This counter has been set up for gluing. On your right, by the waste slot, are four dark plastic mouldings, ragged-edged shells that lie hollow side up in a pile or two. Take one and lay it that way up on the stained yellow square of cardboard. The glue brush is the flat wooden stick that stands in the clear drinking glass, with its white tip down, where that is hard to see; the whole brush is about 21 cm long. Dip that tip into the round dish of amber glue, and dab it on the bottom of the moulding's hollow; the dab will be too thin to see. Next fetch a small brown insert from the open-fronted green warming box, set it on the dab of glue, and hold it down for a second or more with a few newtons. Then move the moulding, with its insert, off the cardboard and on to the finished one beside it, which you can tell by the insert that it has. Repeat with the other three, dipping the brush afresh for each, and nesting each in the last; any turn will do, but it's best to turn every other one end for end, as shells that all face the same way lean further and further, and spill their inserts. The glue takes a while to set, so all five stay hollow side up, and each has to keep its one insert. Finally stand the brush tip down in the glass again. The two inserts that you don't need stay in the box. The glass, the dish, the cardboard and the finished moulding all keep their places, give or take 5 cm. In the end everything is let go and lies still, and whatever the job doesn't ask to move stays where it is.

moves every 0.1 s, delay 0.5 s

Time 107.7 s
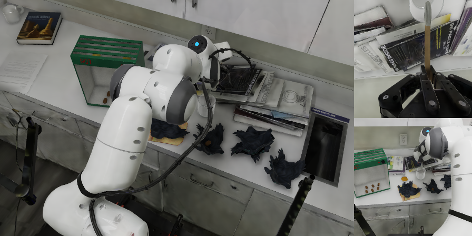C553 R550750504534582546419500559012e487646383

R498524502504501499490
R499517503504502499490
R500508504504502499490
R500502505504502499490
R500497505504501499523
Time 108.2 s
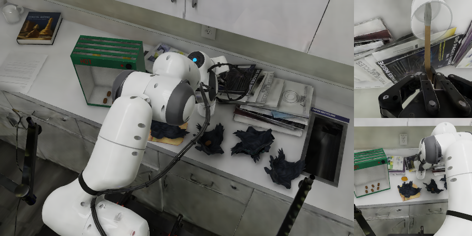C553 R549766501534582546418501558012e487654386

R500496504504501499523
R500496503503501499522
R500497503503501499514
R499499502502501500505
hold
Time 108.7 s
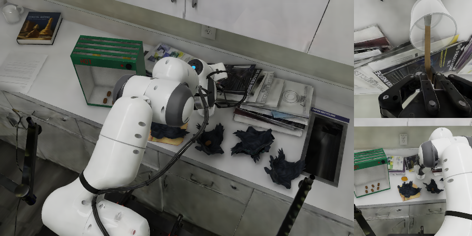C553 R548773500534582546419501558012e486659388

hold
hold
hold
hold
hold
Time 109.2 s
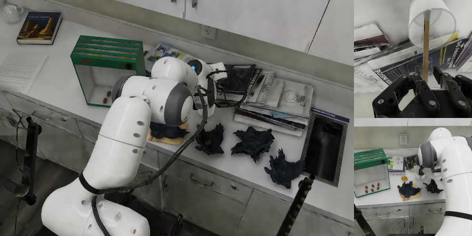C553 R548772501535580548419500559035e486659389

hold
R497491495
R495483491
R487473483
R480464475
R465468471497500502500
R454475469494500504500
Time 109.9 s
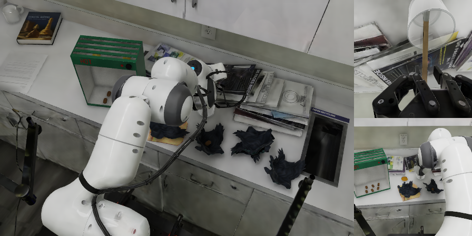C553 R548772502535580548419500559035e485659389

R437488467491499506500
R425498465489499507500
R415504463486499508500
R409506462485498508500
R407504461485497508500
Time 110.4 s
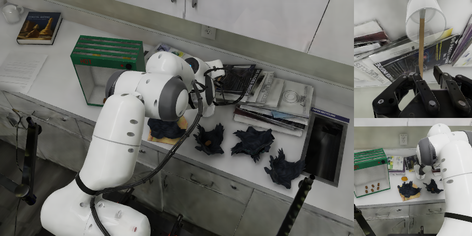C553 R545765500536579550419500558035e483653388

R406502461486495508500
R407500462491486505500
R408499462496478502500
R409500465500471499500
R409501469502467498500
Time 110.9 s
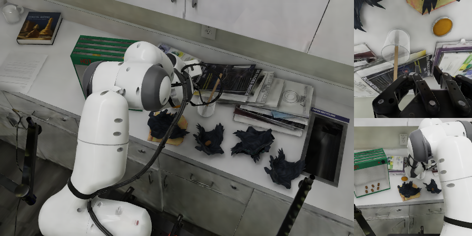C553 R516766494528586543416500555035e470642386

R411504478505469497500
R413506487506472497500
R416511497508475497500
R417518506508476497500
R428523512508479497500
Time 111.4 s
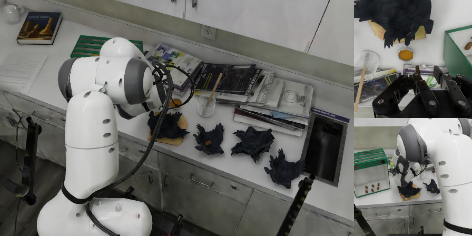C553 R480769487514589543406498535035e459635384

R438525518508481497500
R458528527507486497500
R473530534505491497500
R487527534504495498500
R494522531503497498500
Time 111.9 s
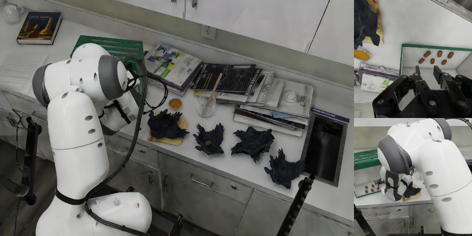C553 R445773485499585553400497502035e445638385

R497515522502498499500
R500508515
R501504509
R501501506
R501501504
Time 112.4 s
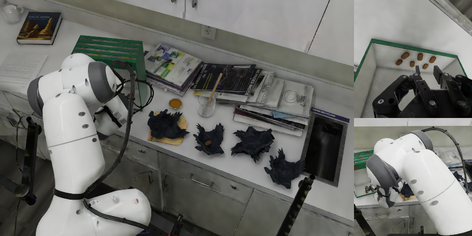C553 R429782492493582557401499489035e437650390

R500501503
R501501502
R501502501
hold
hold
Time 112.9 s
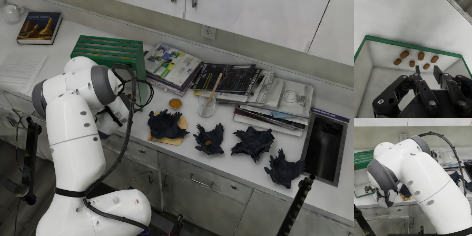C553 R429785496492581558401499488035e437655392

hold
hold
hold
hold
R501506503
